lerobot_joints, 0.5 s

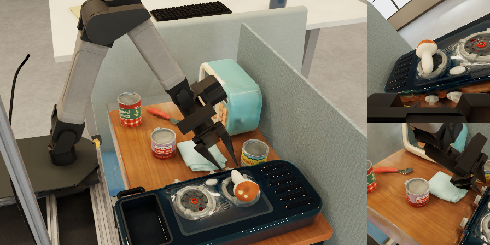R joints 0 114 51 1 61 91, 385 -125 34, 23 -87 -43, -87 1 -49, 36. Camera 52 -715 692, 26 74 -62, 95 -33 1
{"j1.pos": 0.3, "j2.pos": 113.8, "j3.pos": 51.0, "j4.pos": 0.8, "j5.pos": 61.1, "j6.pos": 91.2, "grip.pos": 48}

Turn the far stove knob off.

{"j1.pos": -1.1, "j2.pos": 114.0, "j3.pos": 50.5, "j4.pos": 2.3, "j5.pos": 59.6, "j6.pos": 88.8, "grip.pos": 48}
